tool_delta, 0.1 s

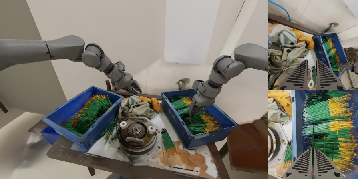R 361 477 485, -7 98 17, 99 4 15, 4. L 29 366 557, 59 74 31, 81 -56 -19, 27. Base. Camera 636, 1 53 85, 100 -2 0

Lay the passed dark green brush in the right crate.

R489508518498497499496 L500501502500500500501 B500500500
